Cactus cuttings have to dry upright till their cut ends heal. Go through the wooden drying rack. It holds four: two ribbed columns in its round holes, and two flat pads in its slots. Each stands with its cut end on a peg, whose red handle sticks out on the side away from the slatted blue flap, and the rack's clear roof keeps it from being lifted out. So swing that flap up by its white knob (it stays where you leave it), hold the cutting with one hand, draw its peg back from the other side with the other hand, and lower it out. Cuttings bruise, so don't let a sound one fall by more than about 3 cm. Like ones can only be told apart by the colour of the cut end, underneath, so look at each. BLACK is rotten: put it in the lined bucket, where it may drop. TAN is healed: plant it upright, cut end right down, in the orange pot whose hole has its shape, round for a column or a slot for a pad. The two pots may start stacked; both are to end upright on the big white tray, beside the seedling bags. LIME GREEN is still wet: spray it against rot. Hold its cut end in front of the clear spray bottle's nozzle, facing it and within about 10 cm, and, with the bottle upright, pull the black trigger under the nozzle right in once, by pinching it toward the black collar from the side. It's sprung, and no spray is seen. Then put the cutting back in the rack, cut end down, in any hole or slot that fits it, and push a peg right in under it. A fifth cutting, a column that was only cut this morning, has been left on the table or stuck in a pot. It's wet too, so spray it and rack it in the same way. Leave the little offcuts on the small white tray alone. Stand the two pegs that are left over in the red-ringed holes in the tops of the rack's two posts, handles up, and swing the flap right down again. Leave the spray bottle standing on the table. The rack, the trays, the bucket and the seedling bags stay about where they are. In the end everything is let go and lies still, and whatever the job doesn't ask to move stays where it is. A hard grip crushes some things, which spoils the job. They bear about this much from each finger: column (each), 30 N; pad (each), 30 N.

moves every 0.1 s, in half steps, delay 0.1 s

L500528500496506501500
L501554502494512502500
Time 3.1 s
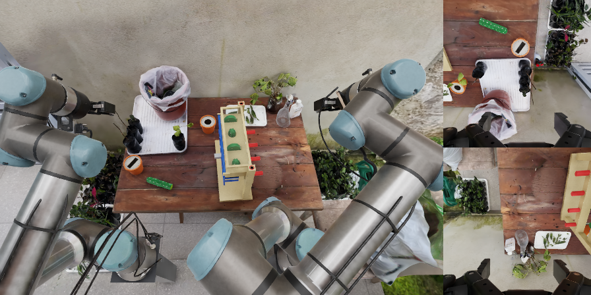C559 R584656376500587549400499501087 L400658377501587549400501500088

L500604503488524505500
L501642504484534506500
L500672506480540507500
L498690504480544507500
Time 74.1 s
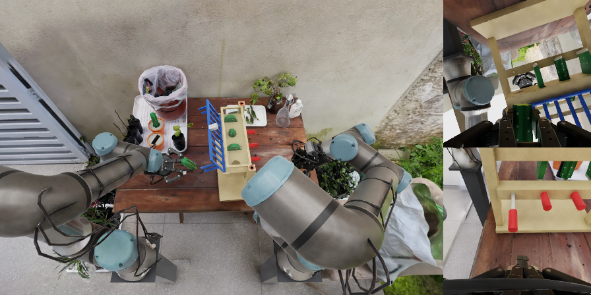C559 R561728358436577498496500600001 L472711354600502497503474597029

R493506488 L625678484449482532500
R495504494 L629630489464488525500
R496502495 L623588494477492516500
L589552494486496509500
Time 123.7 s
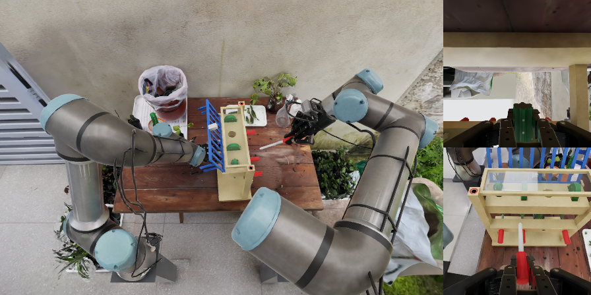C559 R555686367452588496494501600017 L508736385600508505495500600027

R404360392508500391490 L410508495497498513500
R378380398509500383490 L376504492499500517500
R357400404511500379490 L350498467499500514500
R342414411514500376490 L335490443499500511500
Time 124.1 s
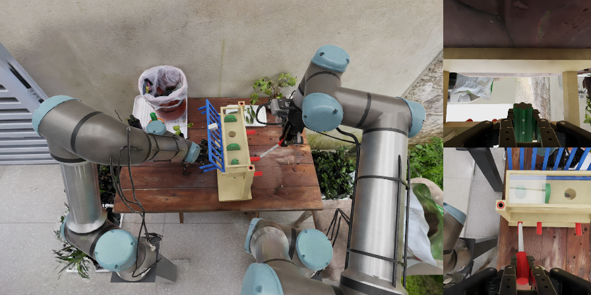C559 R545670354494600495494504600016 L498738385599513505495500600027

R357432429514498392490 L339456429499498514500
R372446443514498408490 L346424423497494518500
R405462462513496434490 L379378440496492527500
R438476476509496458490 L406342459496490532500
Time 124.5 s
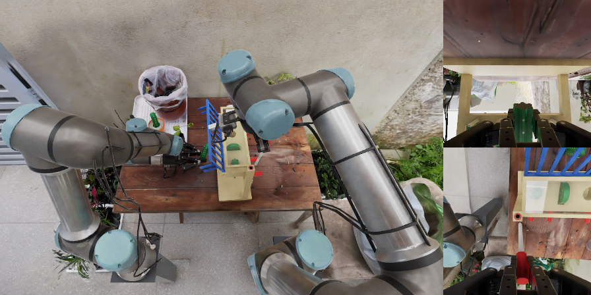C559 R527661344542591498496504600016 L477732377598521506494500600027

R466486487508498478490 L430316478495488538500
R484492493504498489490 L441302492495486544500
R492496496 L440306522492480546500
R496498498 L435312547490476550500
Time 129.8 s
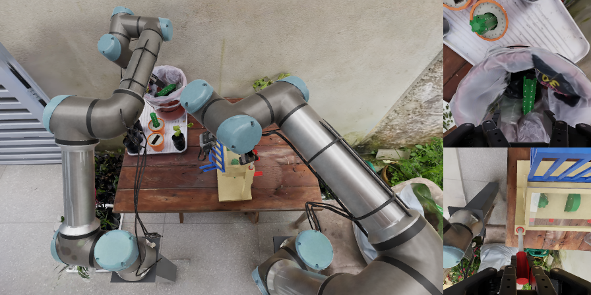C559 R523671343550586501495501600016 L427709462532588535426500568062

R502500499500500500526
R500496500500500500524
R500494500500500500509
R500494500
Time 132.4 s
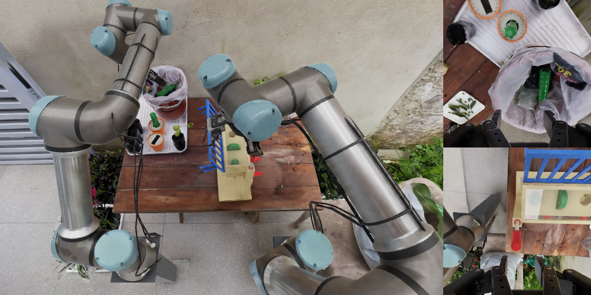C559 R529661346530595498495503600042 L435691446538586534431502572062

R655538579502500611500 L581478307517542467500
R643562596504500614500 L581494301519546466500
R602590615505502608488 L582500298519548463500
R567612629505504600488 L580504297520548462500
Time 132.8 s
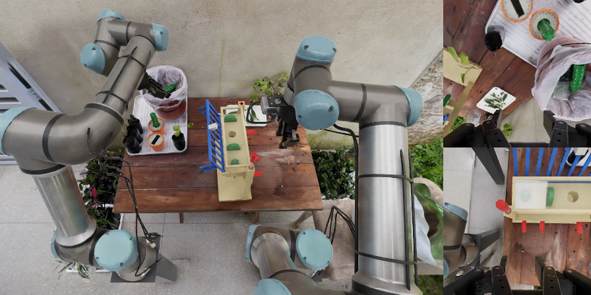C559 R545665354491599495494505600042 L443688426553578532443504582062

R528628636504504588488 L580506297520548462500
R498640638503504578490 L580506297520548462500
R479648637501502570494 L583516303522546458500
R467652635500502565500 L583526310522544455500
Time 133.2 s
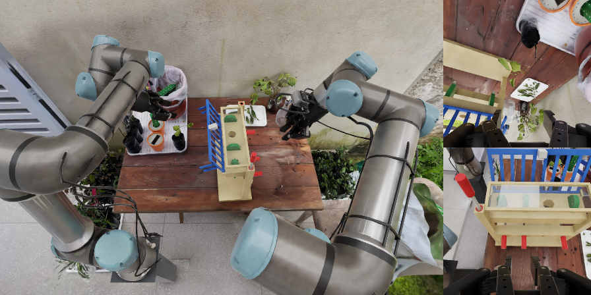C559 R549680370454589496494501600030 L453689402570566526461505592062

R461652634499502564500 L587552336525536445474
R457654633497502562500 L589576360524530438474
R456654634497500562500 L584600398524518433474
R454654632497500562500 L579614429522510430490
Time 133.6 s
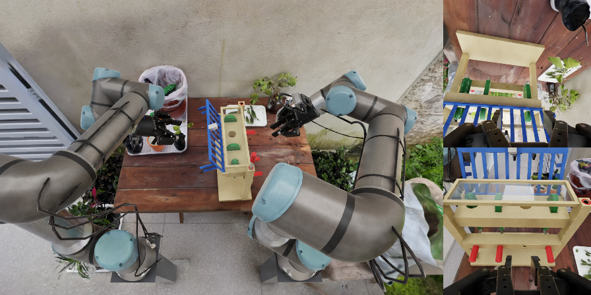C559 R545698386432573496495500600030 L464694383586546520477502597059

R464618600497500547500 L557594452516506445481
R472596581498500538500 L556596479515500446500
R482560554499502524500 L544574490509500458500
R486552546500500521500 L548582504510496455500
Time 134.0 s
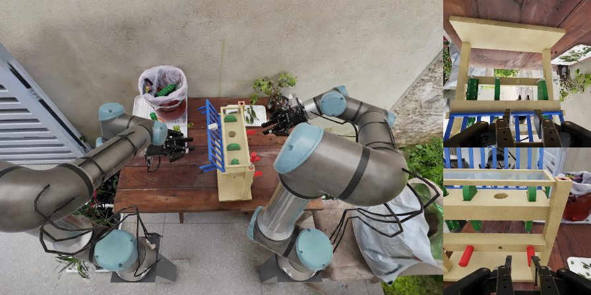C559 R541714399418556495494500600030 L472706377595522520479499598036

R490534532499500514500 L538564505506496464500
R495522522499500508500 L562560537507492465500
R497512513 L584552566506488466500
R498506507 L608540600507486471500
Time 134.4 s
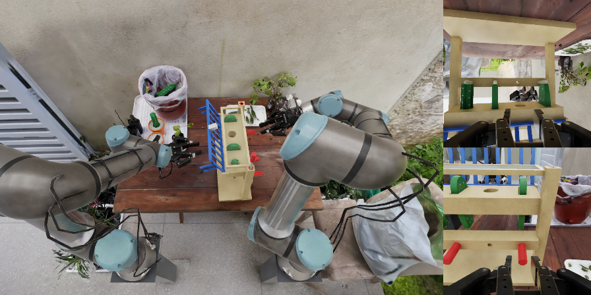C559 R539718403414551495495500600030 L478714379597506523477499597036

R501502504 L625530625505482475500
L615522615505484481500
L599514602503486485500
L569510570502490490500
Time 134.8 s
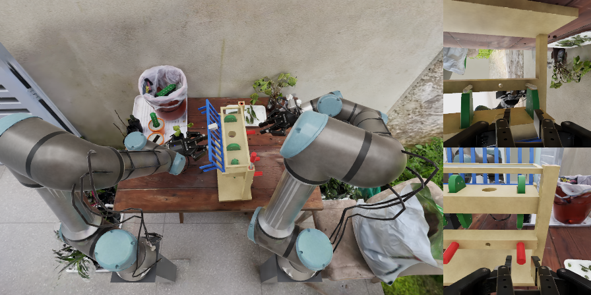C559 R539719404414550495495501600030 L493718393595494530470500595036

L543506545500494494500
L523504525
L512504511
L505504506
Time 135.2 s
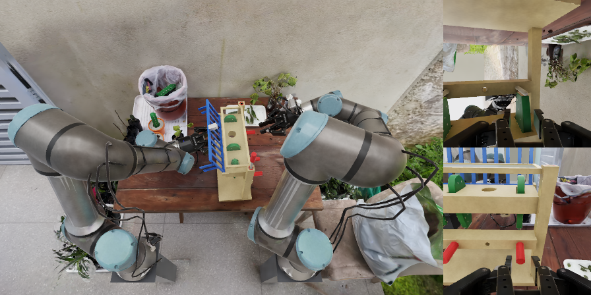C559 R539719404414550495495500600030 L497719398594492532468500595036

L503504503
hold
hold
hold
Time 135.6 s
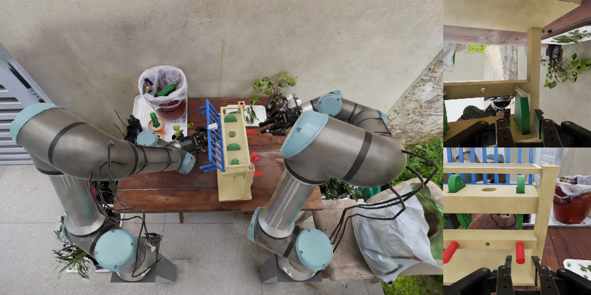C559 R539719404414550495495500600030 L498719399594492532468500595036

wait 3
R497500500 L502498499
R496502498 L503498500500502500500
R494502500 L506498500
R494504500 L507498502500504500500
R493504501 L507500502
R493504501 L508502504
R493504501 L508502504500504500500
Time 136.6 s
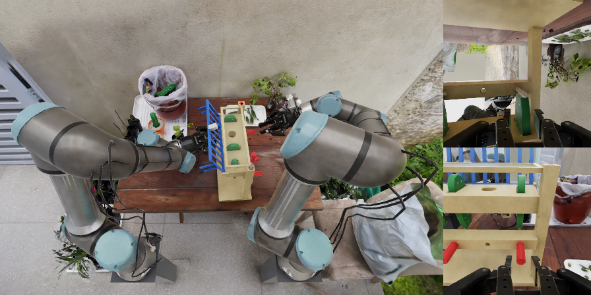C559 R539719404414550495495500600030 L499719399595491531469500595036

R493504501 L507502505
R494502500 L508500504
R494502500 L505500503500504500500
R494504500 L505500503
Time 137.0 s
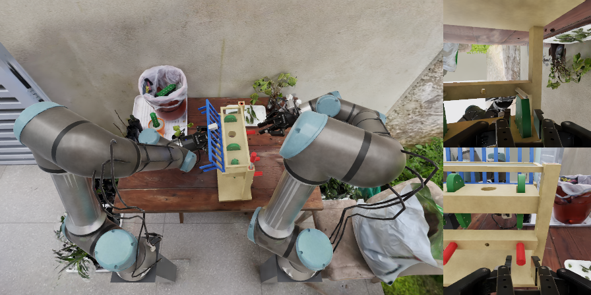C559 R538720404414550495495500600030 L500719399595491530470500595036

R494504500 L505500503500504500500
R493504501 L507502505
R493504501 L507502505500504500500
R493502501 L507502505
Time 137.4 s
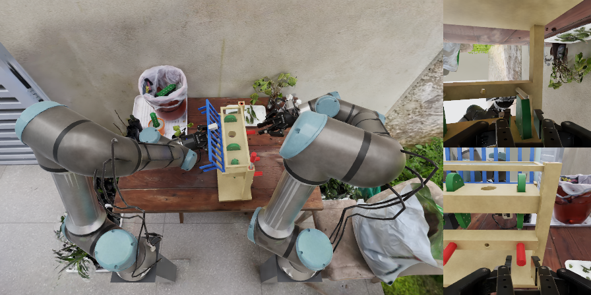C559 R537720404414550495495500600030 L501719400596491528472500596036

R493504501 L507502505500504500500
R493504501 L507500505
R494504500 L507500505500504500500
R494504500 L507500505
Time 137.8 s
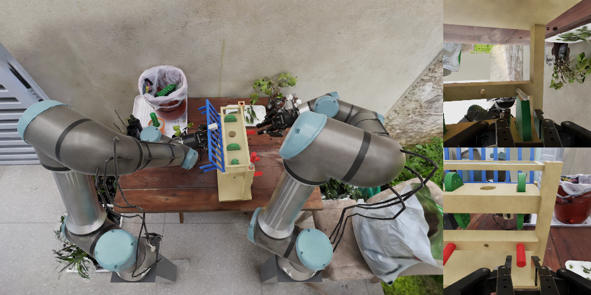C559 R537720404414550495495500600030 L502719400596491527473500596036

R494504500 L507502502500504500500
R493504501 L507502502
R493504501 L507502502500504500500
R493504501 L507500505
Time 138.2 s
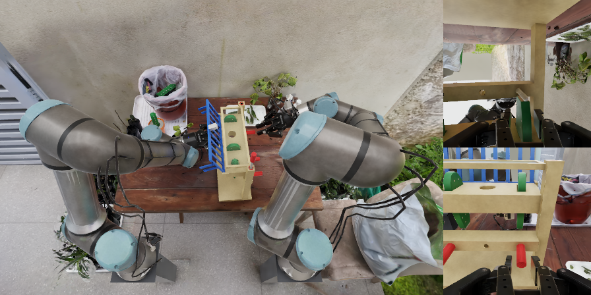C559 R536721404414550495495500600030 L503719401596491525475500597036

R494502500 L505500503500504500500
R494504500 L505500503
R494504500 L505502503498504501500
R493504501 L505502503
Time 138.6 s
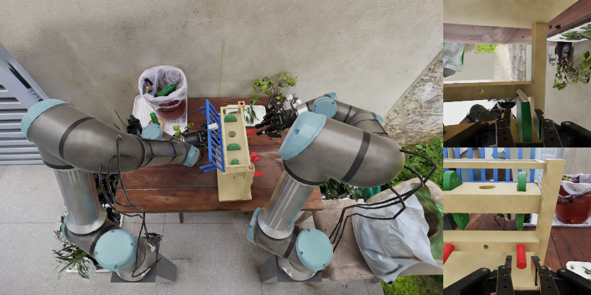C559 R535721403414550495495500600030 L504719401597491524476500597036

R493504501 L507502502498504501500
R493504501 L508502504
R493504501 L508500504500504500500
R492506499 L508500504
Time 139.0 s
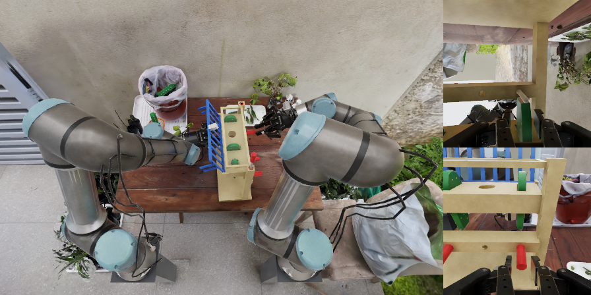C559 R535722403414550495495500600030 L504719401597491522478500597036

R492506499 L507500502500506500500
R492506499 L507500502
R492506499 L507502502
R493506501 L507502502
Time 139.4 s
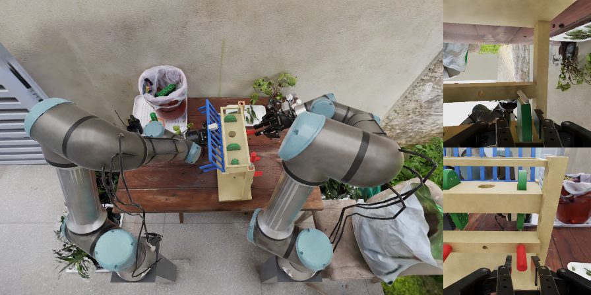C559 R534722403414550495495500600030 L505719401598491520480500598036

R493506501 L507502502500504500500
R493506501 L507502502
R492506499 L508500504500506500500
R492506499 L508500504
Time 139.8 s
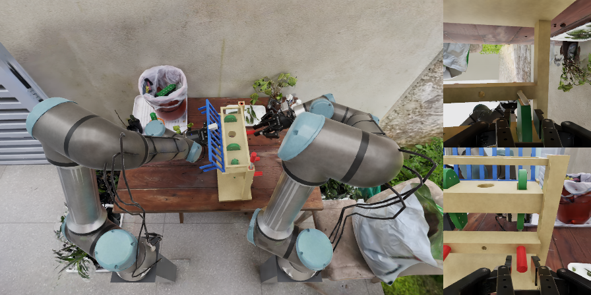C559 R533723403414550495495500600030 L506719401598491519481500598036

R492506499 L508500504
R492506499 L507502502
R491506502 L507502502500504500500
R493504501 L507502502
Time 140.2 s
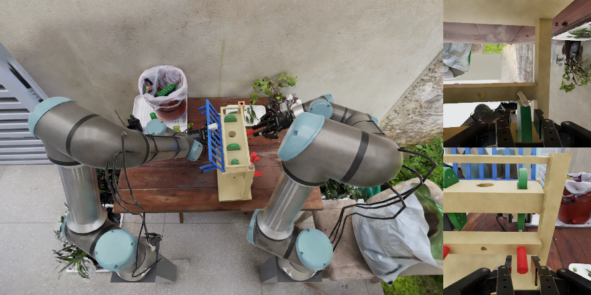C559 R532723403414550495495500600030 L507719402598491517483500598036

R493506501 L507502502
R493506501 L507500502500504500500
R493506501 L507500502
R492506499 L507500502498504501500
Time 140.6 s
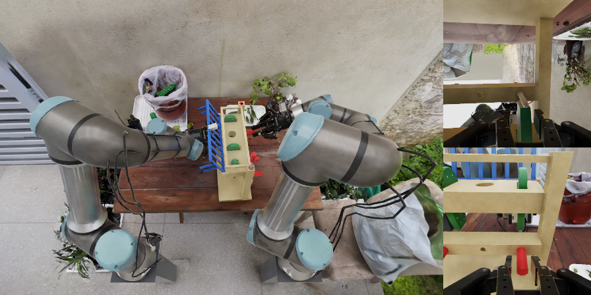C559 R531723403414550495495500600030 L508719402598491516484499599036

R492506499 L507502502
R492506499 L507502502498504501500
R492506499 L507502502
R492506499 L507502502500504500500
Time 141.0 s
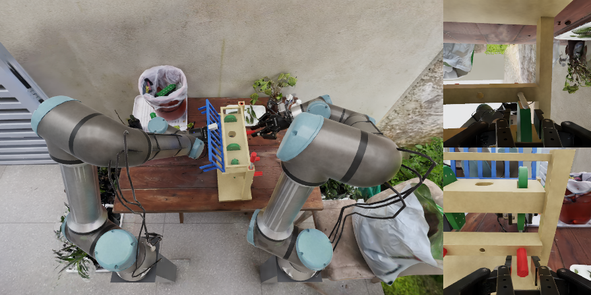C559 R530724403414550495495500600030 L509719402599491514486500599036

R493506501 L507502502
R493506501 L508500501500504500500
R493506501 L508500501
R492506499 L508500501500506500500
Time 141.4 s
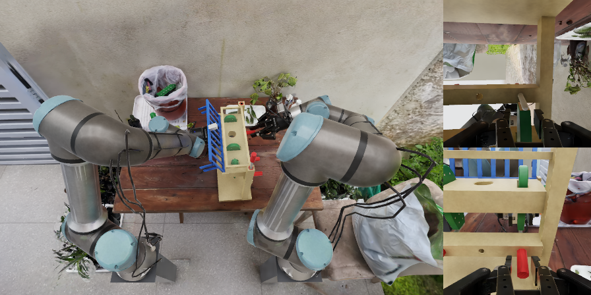C559 R530724403414550495495500600030 L510719402599491513487500599036

R492506499 L508500501
R492506499 L508502501
R492506499 L507502502500504500500
R492506499 L507502502
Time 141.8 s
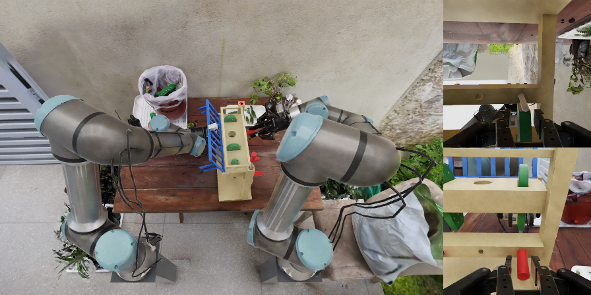C559 R529725403414550495495500600030 L511719402599491511489500599036

R492506499 L507502502500504500500
R493506501 L508500501
R493506501 L506500500
R496504501 L504500499
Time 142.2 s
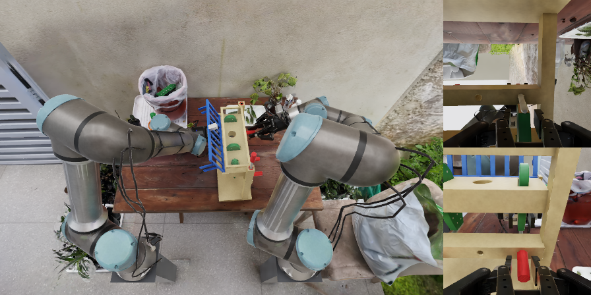C559 R528725403414550495495500600030 L512719403599491510490499600036

R496504501
R497504500
R498502501
hold
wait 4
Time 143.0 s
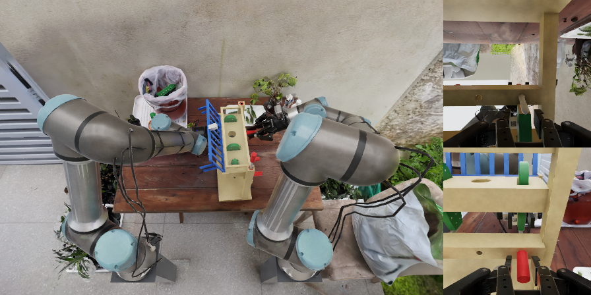C559 R527726403414550495495500600030 L512719402599491509491500600036

hold
L500500500500502500479
L500500500500502500479
L500500500500502500479
hold
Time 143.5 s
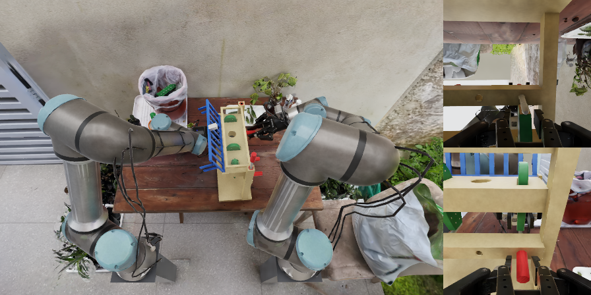C559 R527726403414550495495500600030 L512719402599491508492500600032

L498500501500500500486
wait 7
L498496501
L498492501
L498492501
L500492500
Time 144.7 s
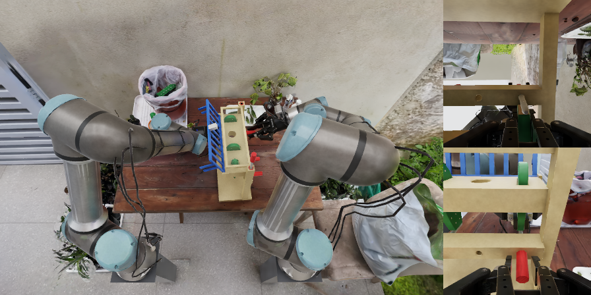C559 R527726403414550495495500600030 L512719402599492508492500600015

L501494502
L501494502
L501494502
L501494502
L500496500
hold
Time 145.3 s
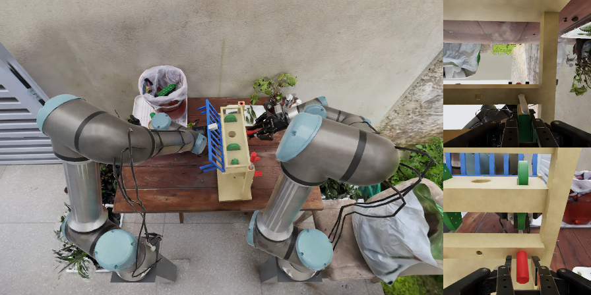C559 R527726403414550495495500600030 L512719403599492508492500600015

hold
hold
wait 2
R500500500501500502470
R500500500501500502470
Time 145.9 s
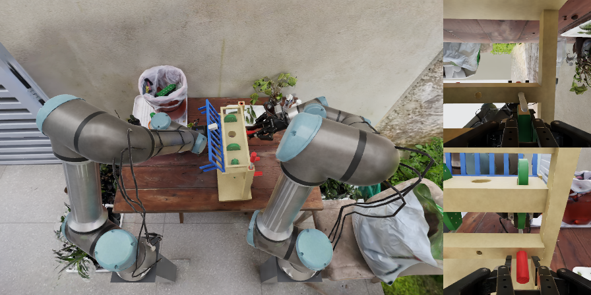C559 R527726403414550495495500600030 L512718403599491508492500600015

R500500500501500502470
hold
R499500498500500500478
R500500500500500500484
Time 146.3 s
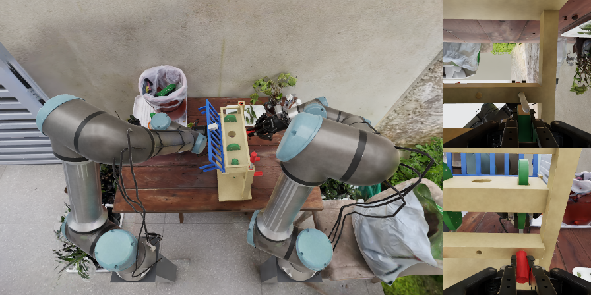C559 R527726403413550495495500600016 L512718403599491508492500600015

R500502500500500500484
R500502500500500500484
R500502500
R500500500
R500500500
hold
R513498500498494501490
R524498501498494501490
R537498500
R545500504
R548502504499500498490
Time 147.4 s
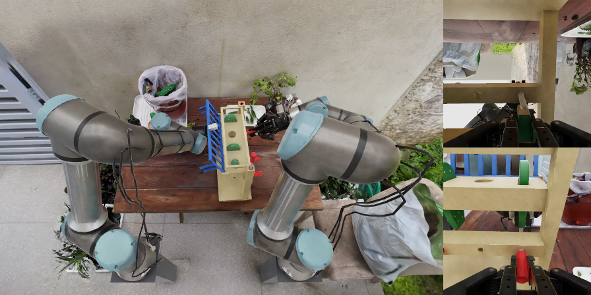C559 R530726403413549494493500600016 L512718403599491508492500600015

R545502504
R545502504
R548500504
R548500504
